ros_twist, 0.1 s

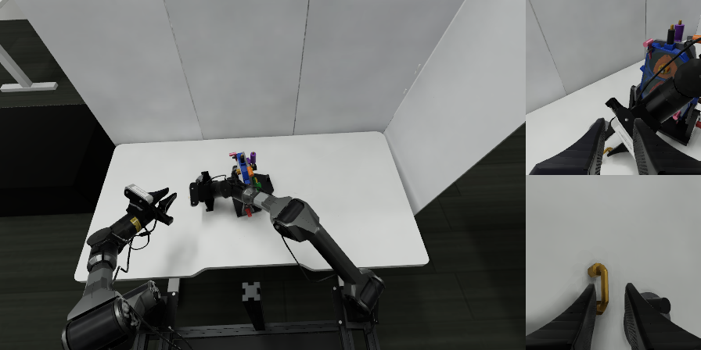R 396 217 42, 31 69 -65, 86 10 51, 23. L 278 246 237, 81 -49 -32, -55 -83 -12, 23. Camera -154 -43 970, 56 1 -83, -2 -100 -2

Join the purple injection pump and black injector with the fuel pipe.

right_twist: {linear: {x: 0.009, y: 0.023, z: -0.020}, angular: {x: 0.00, y: 0.00, z: 0.00}}
right_gripper: {position: 0.022}
left_twist: {linear: {x: 0.000, y: 0.000, z: 0.000}, angular: {x: 0.00, y: 0.00, z: 0.00}}
left_gripper: {position: 0.023}
